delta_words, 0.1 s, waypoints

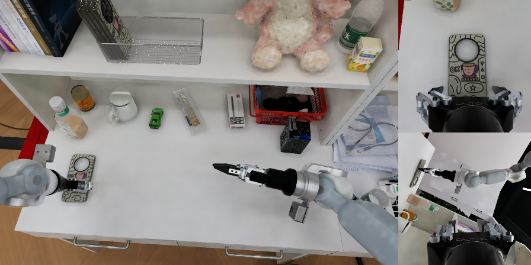R 46 672 273, -98 -13 17, 3 -88 -48, 43. L -397 910 300, 0 97 25, 100 0 -3, 101. Camera 922, 0 88 48, 100 0 0

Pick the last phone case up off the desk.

R right 0 tipaway 0 close 1 L left 1 down 3 away 2 tipaway 0 close 33
